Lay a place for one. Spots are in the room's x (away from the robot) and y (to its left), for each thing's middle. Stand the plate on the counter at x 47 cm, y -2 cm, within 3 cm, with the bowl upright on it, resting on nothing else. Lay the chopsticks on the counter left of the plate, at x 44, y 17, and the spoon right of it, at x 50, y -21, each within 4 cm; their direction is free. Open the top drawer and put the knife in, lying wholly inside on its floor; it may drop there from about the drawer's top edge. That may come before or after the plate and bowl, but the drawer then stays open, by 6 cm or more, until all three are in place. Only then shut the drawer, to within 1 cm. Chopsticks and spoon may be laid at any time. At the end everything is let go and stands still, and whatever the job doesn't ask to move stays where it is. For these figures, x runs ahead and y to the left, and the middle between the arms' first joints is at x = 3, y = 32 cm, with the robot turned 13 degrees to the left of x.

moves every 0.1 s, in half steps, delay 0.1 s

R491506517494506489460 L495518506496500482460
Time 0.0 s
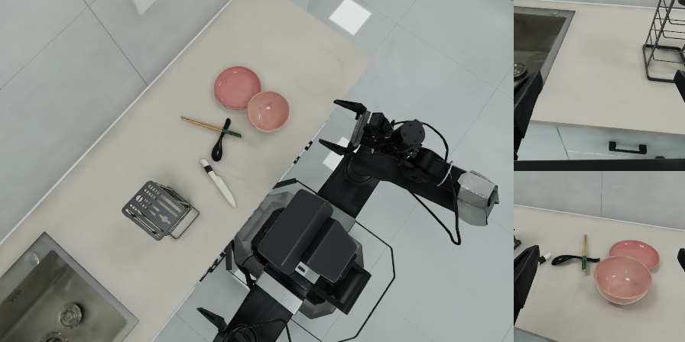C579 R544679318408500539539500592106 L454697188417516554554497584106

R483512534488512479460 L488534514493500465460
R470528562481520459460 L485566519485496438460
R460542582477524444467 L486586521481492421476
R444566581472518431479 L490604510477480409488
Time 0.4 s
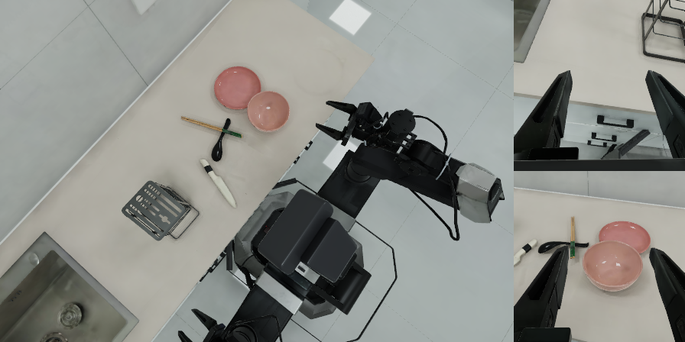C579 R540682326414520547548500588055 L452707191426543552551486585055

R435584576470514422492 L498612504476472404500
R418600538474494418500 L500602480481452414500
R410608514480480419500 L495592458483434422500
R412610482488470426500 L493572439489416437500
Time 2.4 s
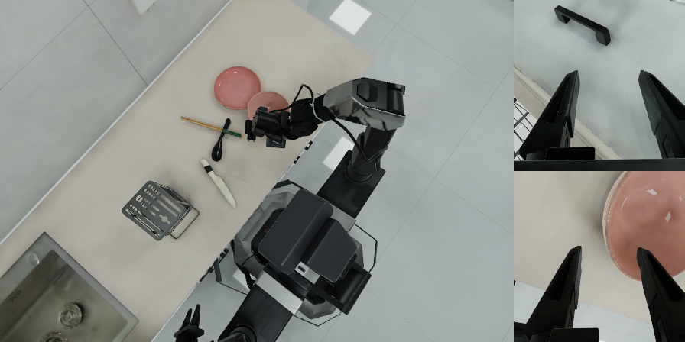C579 R509724328477592531509470595040 L444769185509560580442568456048

L514544547532482470500
L506524524516490485500
L499512506505496496500
L494502499
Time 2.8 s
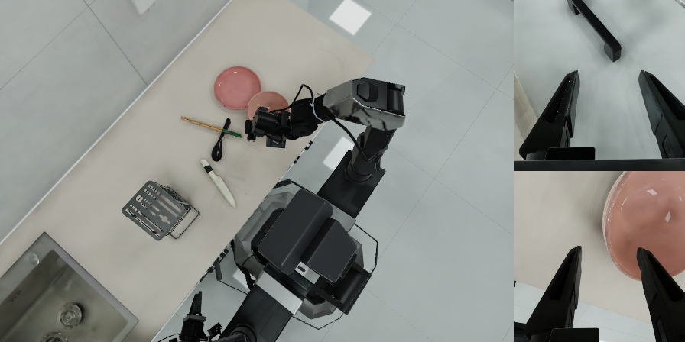C579 R509724328477592531508470595040 L446775193509542590460584464048

L496502498
L496502498
L496502498
hold
R495518504 L499510511
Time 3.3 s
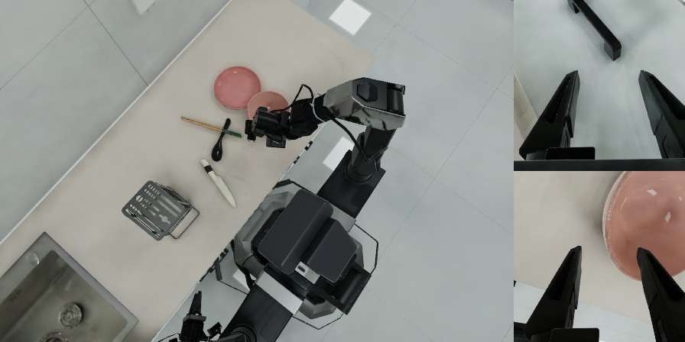C579 R509724328477592531508470595040 L445775193508542590460584464048

R491534507 L500518523
R490554513 L508520537
R491564517 L512522541
R492560516 L512518539
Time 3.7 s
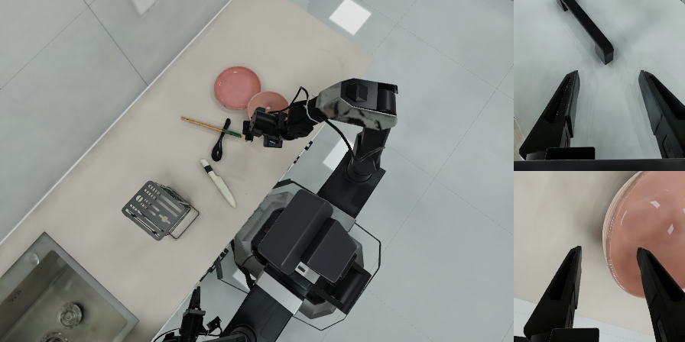C579 R507730330476591532508469595040 L444779197506543590460584463048

R493552513 L514514535
R493540511 L512510529
R496530508 L513508523
R500518503 L509506515
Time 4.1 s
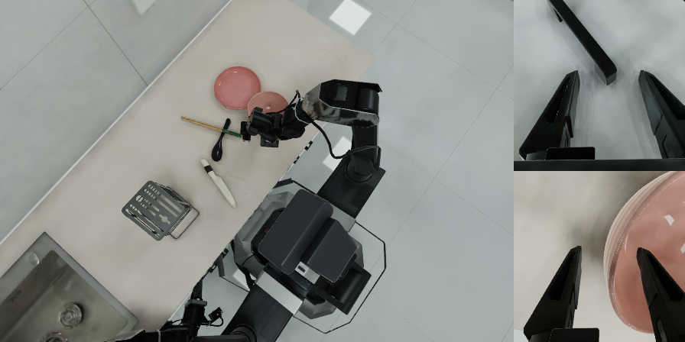C579 R505739332477592532508469595040 L444782204507543590459584463048

R500508500 L509504511
R499504498 L505502506
L507500502
L506500501
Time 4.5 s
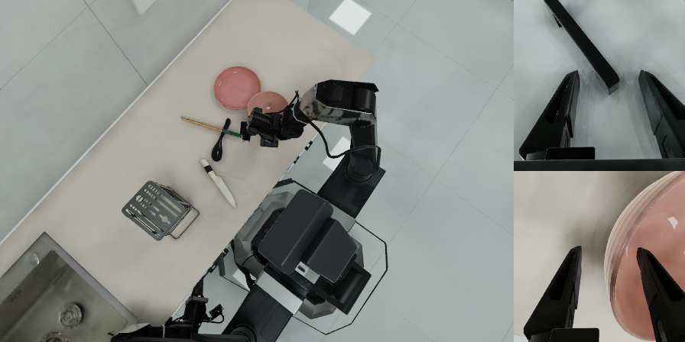C579 R505740333477592532508469595040 L445783206507543590459584464048

L506500501
hold
hold
hold
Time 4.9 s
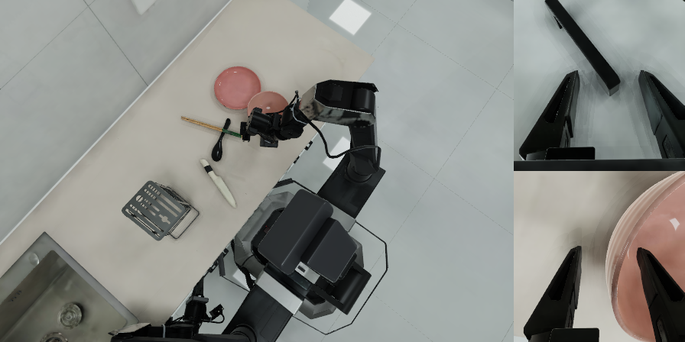C579 R505740333477592532508469595040 L445783206507543590459584464048

hold
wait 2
R500500500500500500460 L499500498500500500460
R500500500500500500460 L499500498500500500460
R501500502500500500474 L497500500500500500467
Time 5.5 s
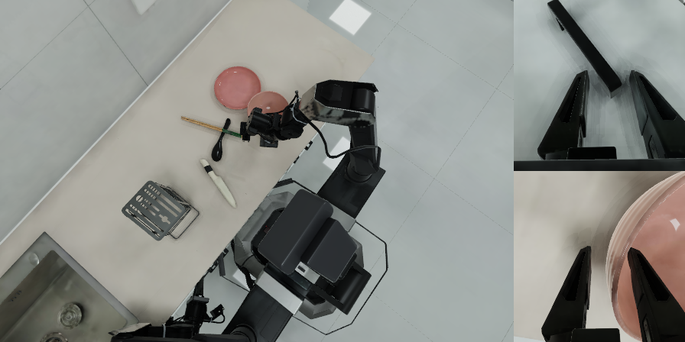C579 R505740332477592532508469595016 L446783206508542590460584464026

R501500502500500500494 L497500500498500501481
R500498500501500502494 L497500500498500501481
R500498500501498502494 L497500500498500501481
hold
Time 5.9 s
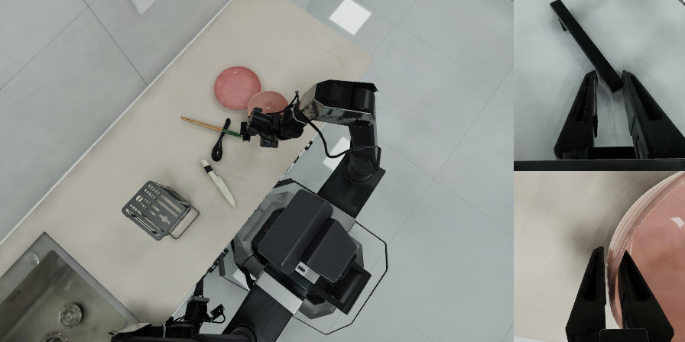C579 R505741332477592531508470595006 L446783206508542590461585464019

hold
hold
R492480506 L507502492498502501490
R485464514 L516502485498504501490
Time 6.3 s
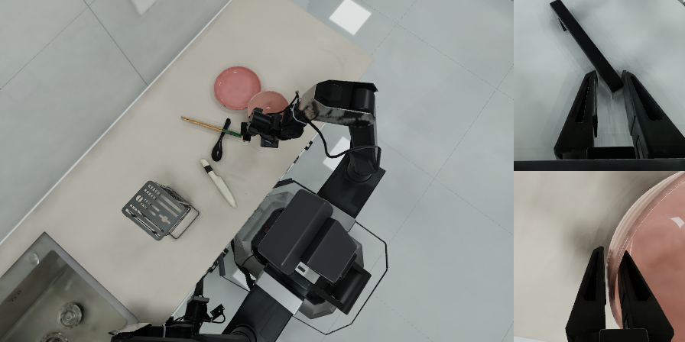C579 R506741332477592531507470595006 L446783206508542590461585464019

R465446537500496503494 L533500474498508501490
R450438557500492503494 L541500465497510500490
R433456583500488503494 L551502458496510498490
R418480597498484501494 L556502454496512498490
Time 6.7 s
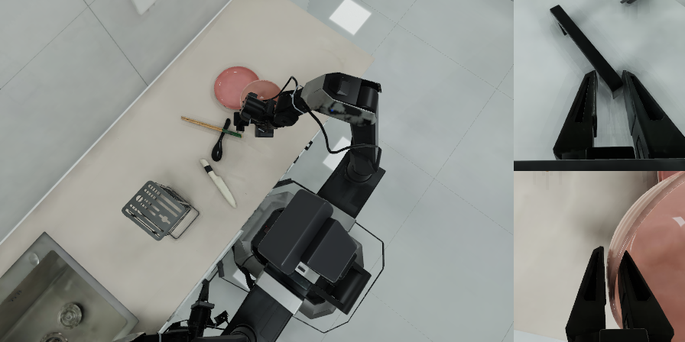C579 R498731340475592529501470595006 L453783200513544589456583466020

R427514592497486500494 L552500457496510498490
R437530582497486500494 L548500460496508498490
R457542556498488497494 L536500472499506498490
R471550541499494498494 L528500478
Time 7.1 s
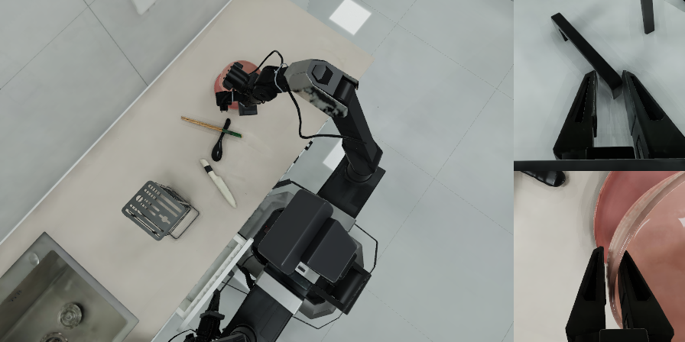C579 R484732356471592525490471595006 L463783192520546586453582467020

R486546518 L513500490
R493536508 L503500500
R498518501
R500506500
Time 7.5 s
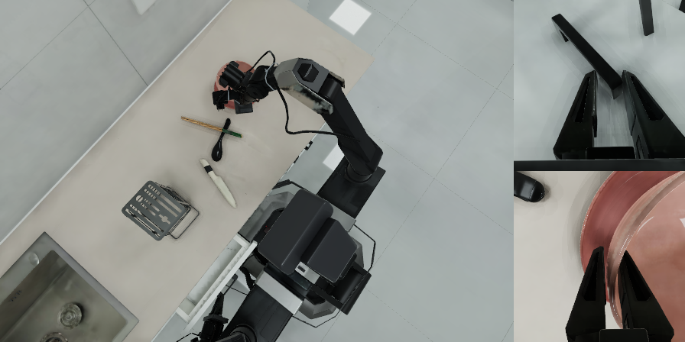C579 R482739360471593524488472595006 L465783190521546586453582467020

hold
hold
R500502500500500500518
R500502500500500500518
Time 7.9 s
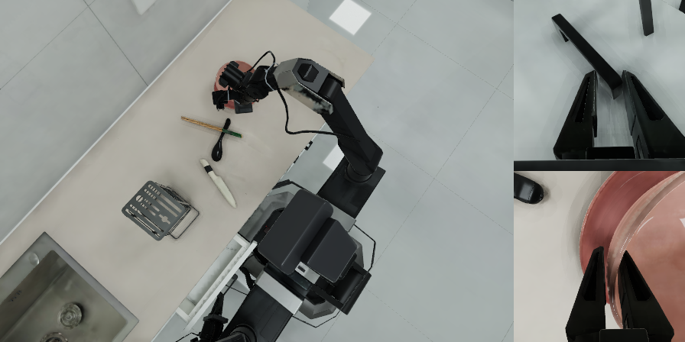C579 R481739360470592524488471595008 L465783190521546586453582467020

R506482495499500498513
R513464490
R519442485
R519424482504500502500
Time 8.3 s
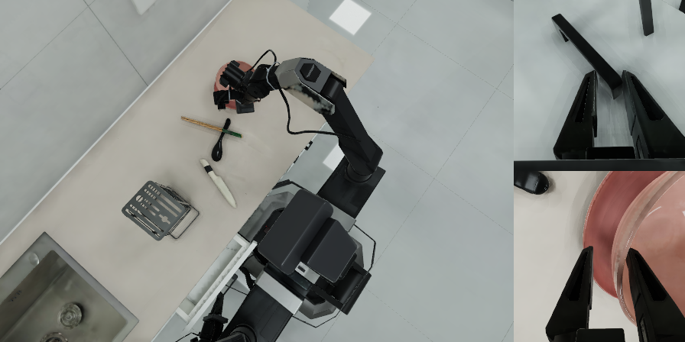C579 R484737359472593523488473595023 L465783190521546586453582467020

R520446477515498496500
R517474469525496490500
R515510461535494483500
R514532459541492481500
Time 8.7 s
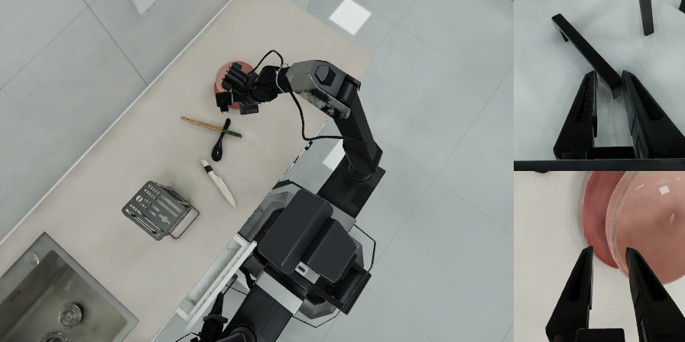C579 R487728356476590536486460590023 L465783190521546586453582467020

R509536463532492483500
R508536468523494484500
R505522484511498491500
R501510492
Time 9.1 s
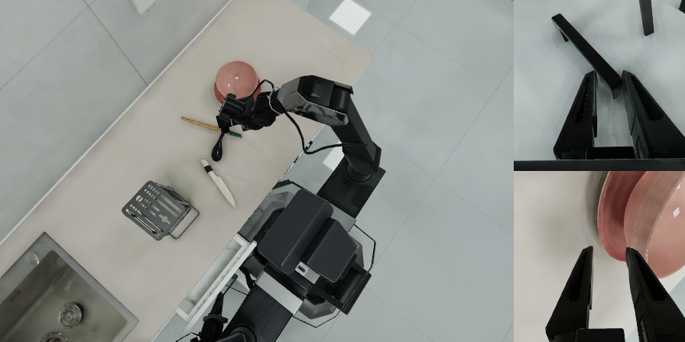C579 R489733350483582554477443579023 L465783190521546586453582467020

hold
hold
hold
hold
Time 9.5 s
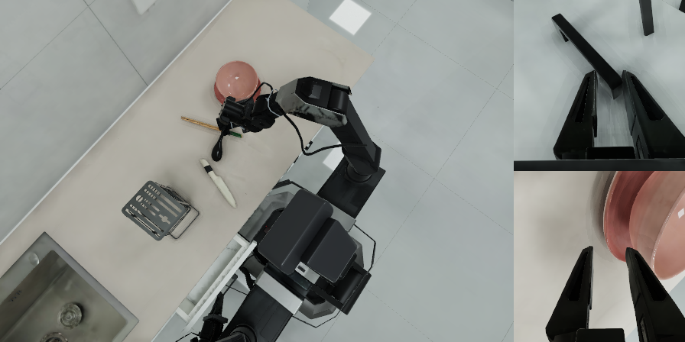C579 R489734349483582554477443579023 L465783190521546586453582467020

R501516507
R498528517
R495542526
R496550531
R498546527
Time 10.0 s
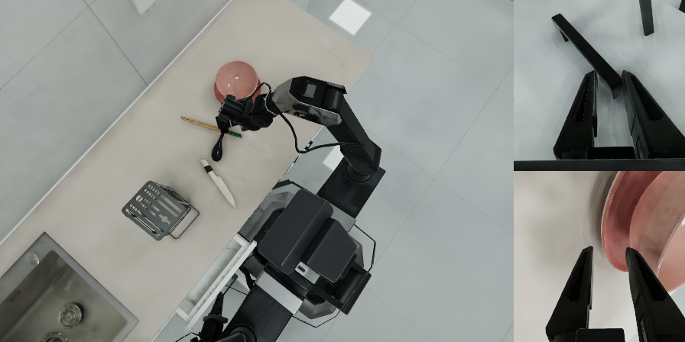C579 R487739353483582555478443579023 L465783190521546586453582467020

R497540522
R497530515
R497522512
R498512507
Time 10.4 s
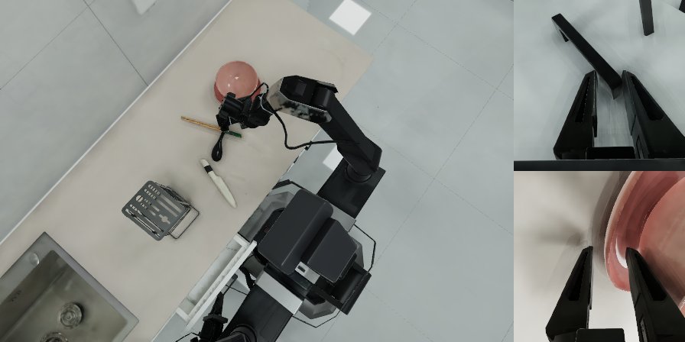C579 R487746357484582555477443579023 L465783190521546586453582467020

R500504503
hold
hold
hold
R498498501501500502477
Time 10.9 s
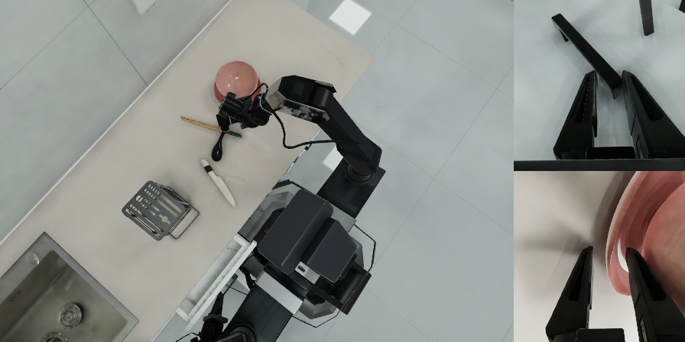C579 R487747357484582555477443579023 L465783190521546586453582467020

R498498501501500502477
R500500500500500500490
R500500500500500500494
R500498500500500500494
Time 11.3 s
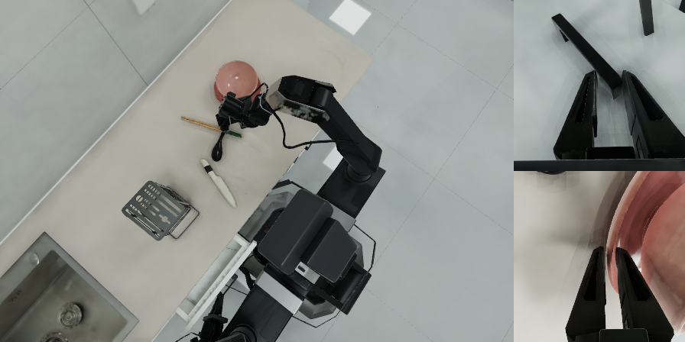C579 R487747357484582555477443579006 L465783190521546586453582467020

R502500499500500500494
R510484500
R520470500500504500494
R550458499503520500494
R573452499504536502494
R590460498504548502494
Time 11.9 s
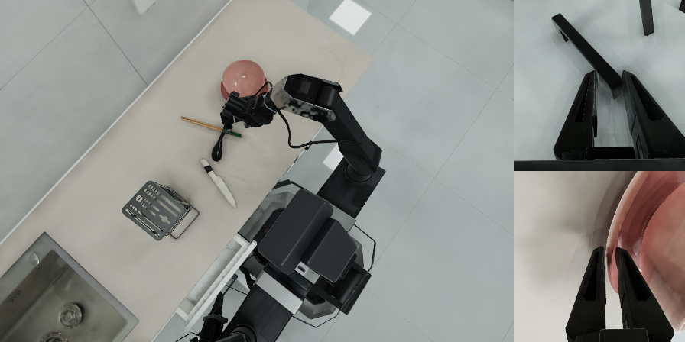C579 R494743357490583555485444581006 L465783190521546586453582467020

R600474498503556500494
R596492499503554498494
R584502498503548498494
R560520499503534498494
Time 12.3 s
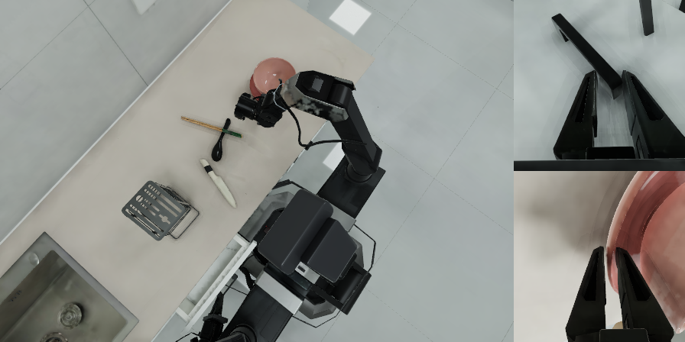C579 R512740356511582556517443580006 L465783190521546586453582467020

R544530501503522498494
R522532503502510499494
R510528503
R501514502
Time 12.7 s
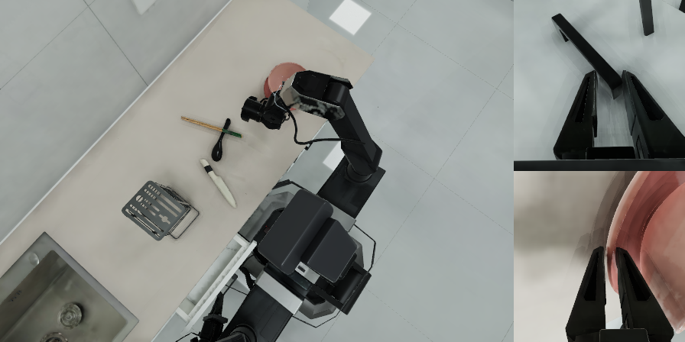C579 R520745356520582554527442577006 L465783190521546586453582467020

R500506500
hold
hold
R500502500500502500515
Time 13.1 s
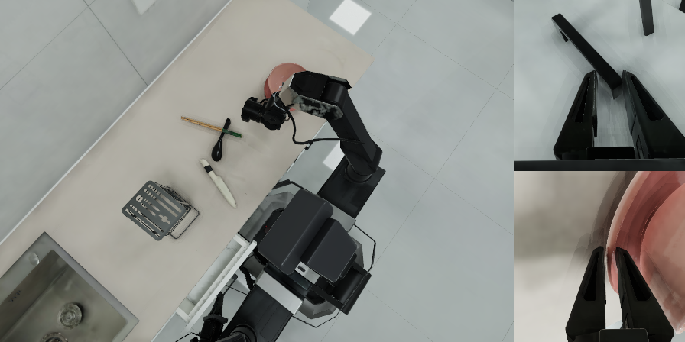C579 R520746356519581555527442577006 L465783190521546586453582467020

R500502500500502500515
R495482486500500500512
R490462475
R458448462496496511500
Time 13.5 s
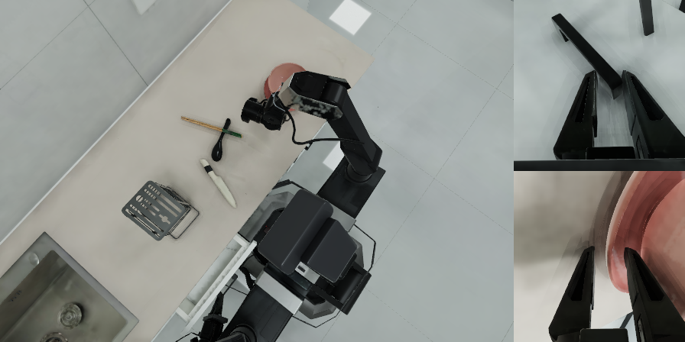C579 R520745354521581554527442577020 L465783190521546586453582467020

R427442455491494525500
R389452452481490540500
R368462454475488550500
R357474459473488557500
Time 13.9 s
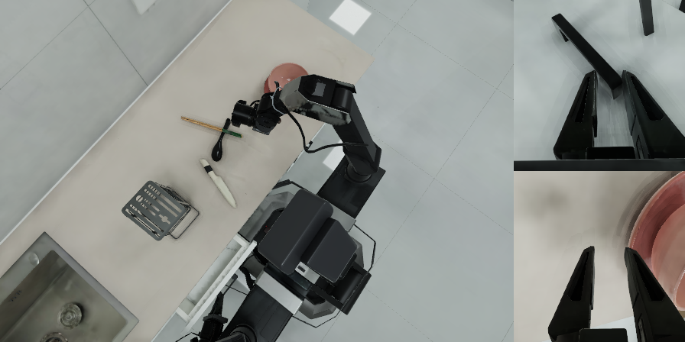C579 R505737346503589546533456583021 L465783190521546586453582467020

R353482465473488559500
R369488472475490552500
R385498476476490544500
R411504480483492534500
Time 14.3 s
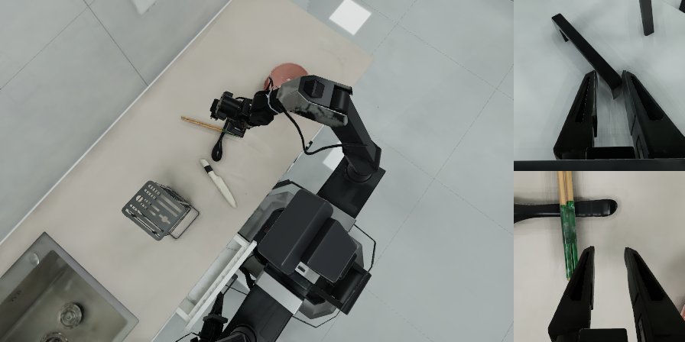C579 R477734339465590527537487592021 L465783190521546586453582467020

R432504487487494525500
R464502493493496513500
R487500500
hold
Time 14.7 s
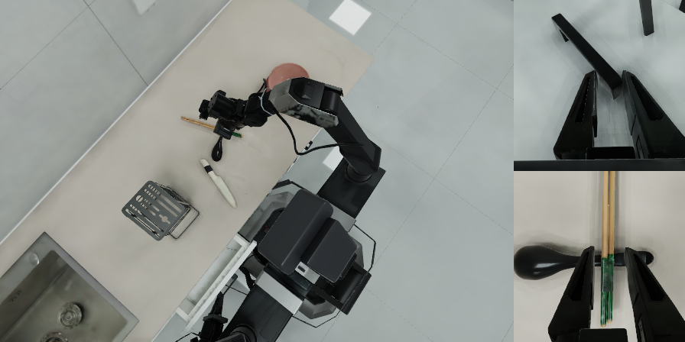C579 R466734336451585518534500594021 L465783190521546586453582467020

hold
hold
R491512502498500501514
R485526507498500501514
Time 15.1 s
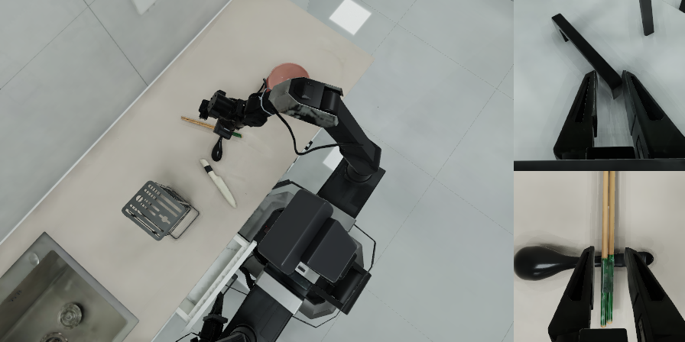C579 R465734336450585518534500594024 L465783190521546586453582467020

R477544510499500498508
R476554511
R475548510
R481542508
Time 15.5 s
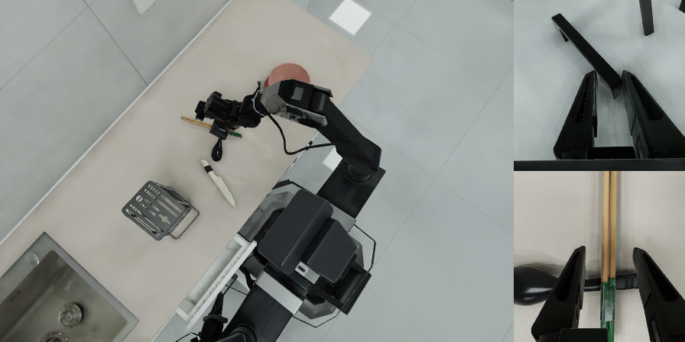C579 R461742338450585518534501594034 L465783190521546586453582467020

R484528505
R488520504
R492510503
R497504502
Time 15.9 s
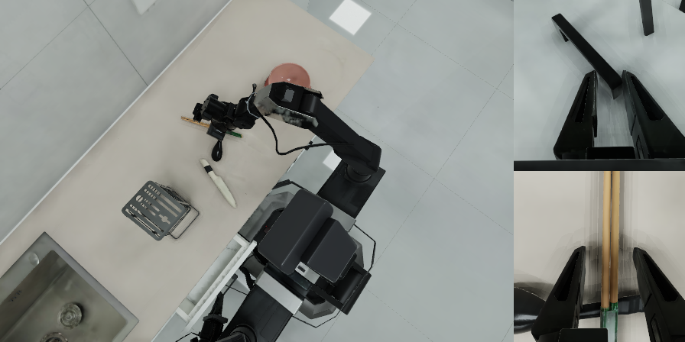C579 R459747339451585518534501594034 L465783190521546586453582467020

hold
hold
hold
R499500498500500500465
R499500498500500500465
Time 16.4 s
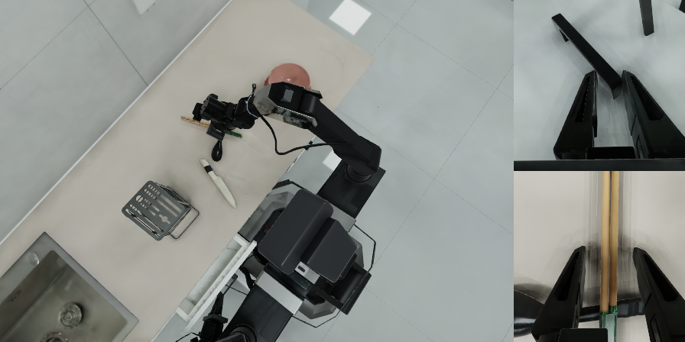C579 R458747339451585518534501594027 L465783190521546586453582467020

R500500500500500500480
R500500500500500500489
R500500500500500500488
R502500499500500500488
R512484499500502500490
R522468498501504502490
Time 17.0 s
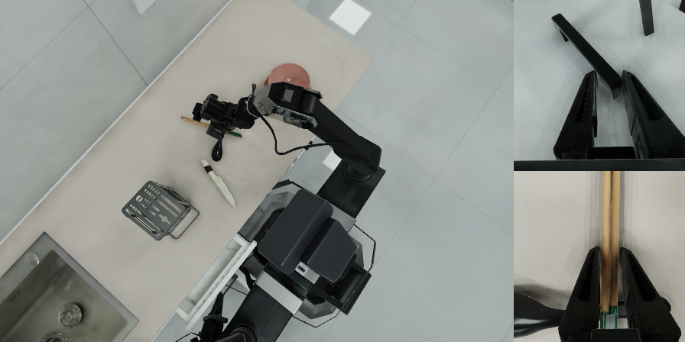C579 R458747339451585518534501594012 L465783190521546586453582467020

R553458497504516502490
R580454496506528505490
R607468490508538507490
R621482487511546507490
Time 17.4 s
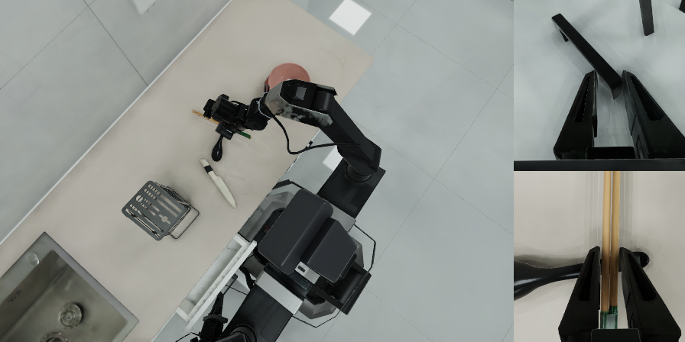C579 R470741340452584528549499587012 L465783190521546586453582467020

R619502486508542504490
R606512486507536502490
R575524492505526504490
R552536492504516502490
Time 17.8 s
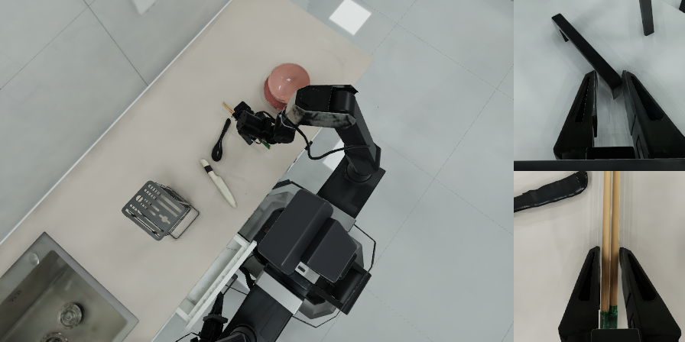C579 R491742338460580545572497569012 L465783190521546586453582467020

R529536495503510500490
R515534496
R506520498
R503506500
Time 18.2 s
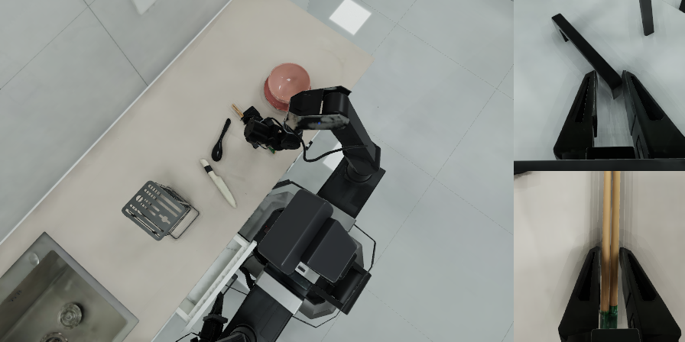C579 R496748337462579549576497564012 L465783190521546586453582467020

R502500499
hold
hold
R503500500500500500535
R502500499500500500535
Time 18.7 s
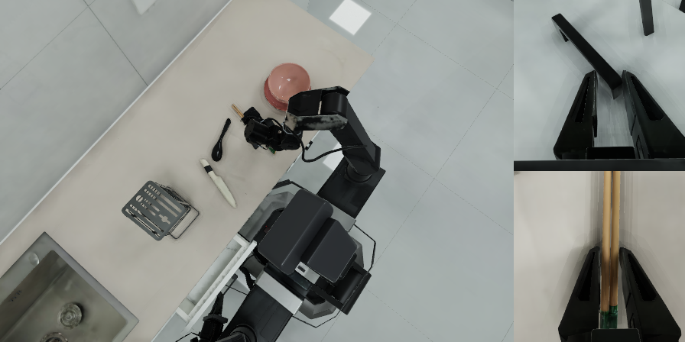C579 R496748337462579549576497564016 L465783190521546586453582467020

R507482487500500500527
R512466473500500500508
R490454439504500505500
R468452413507502509500
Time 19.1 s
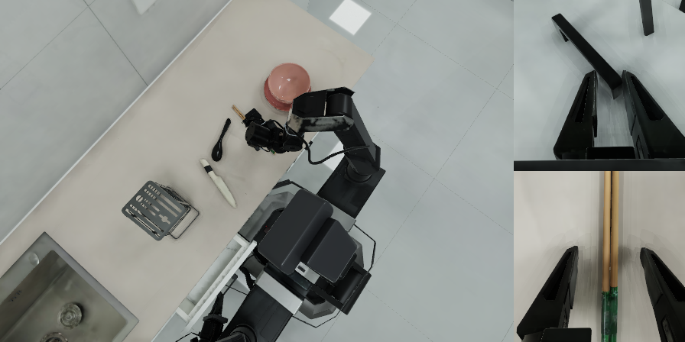C579 R497745334464579550578496563046 L465783190521546586453582467020

R436466385510498513500
R420476375510498513500
R412494371510498510500
R409502373513498510500
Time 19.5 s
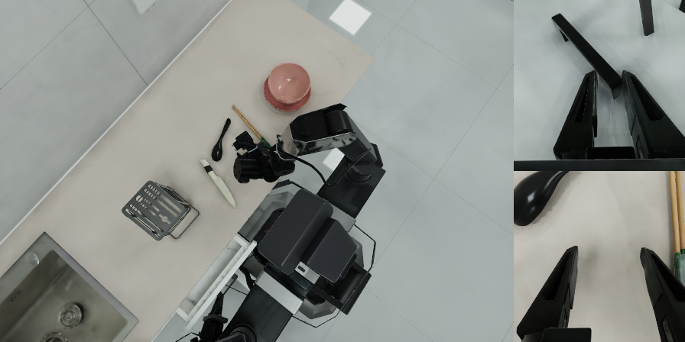C579 R486738313459571557580499560046 L465783190521546586453582467020

R414508387510500510500
R423510398509500508500
R440510423508500507500
R455510442505500504500
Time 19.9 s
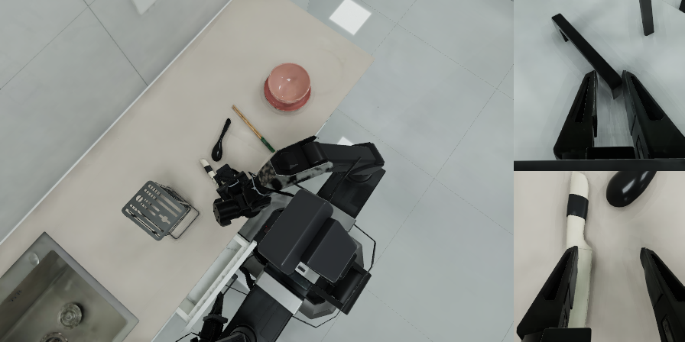C579 R470738292454564562581501559046 L465783190521546586453582467020

R478508472
R490504490
hold
hold
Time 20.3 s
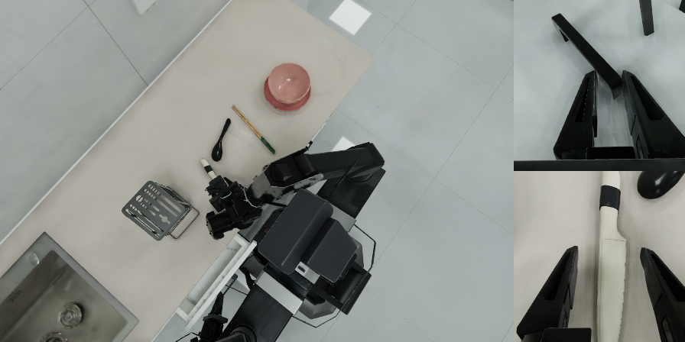C579 R466739287454562563581501559046 L465783190521546586453582467020

hold
hold
R494512512
R488522520
R482534532
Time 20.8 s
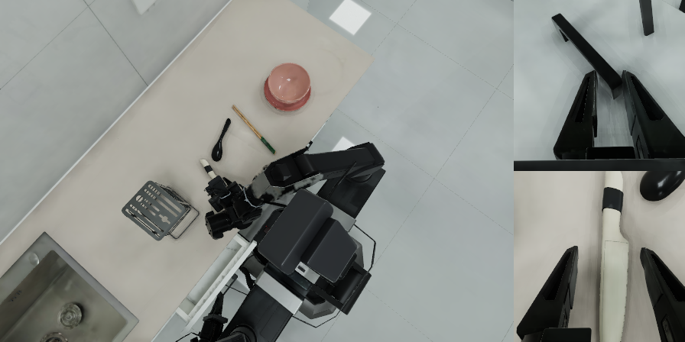C579 R465739287453562563581501559046 L465783190521546586453582467020

R480542539
R480538536
R483532531
R488522520
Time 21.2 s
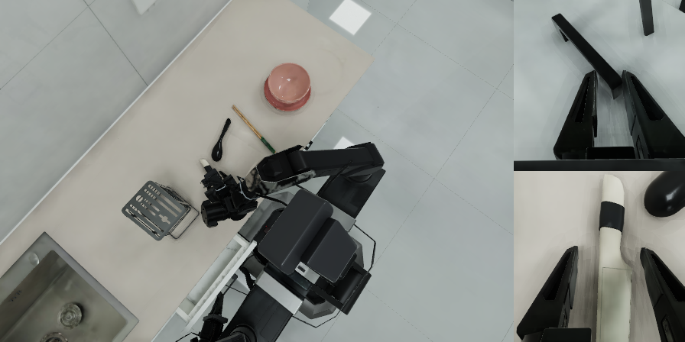C579 R461745294453562564581500559046 L465783190521546586453582467020

R491518515
R495510506
R500506503
hold
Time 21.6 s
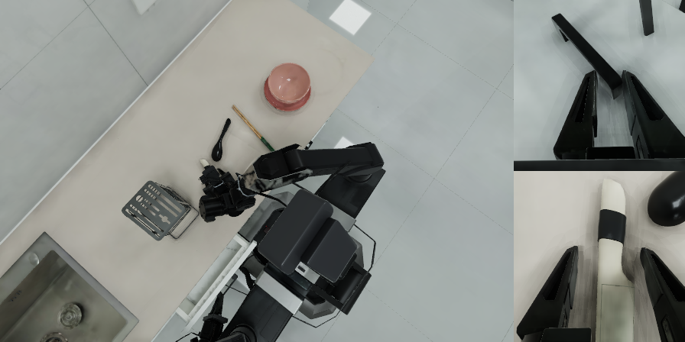C579 R459748296454562564581500559046 L465783190521546586453582467020

hold
hold
hold
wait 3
R498500501500500500460
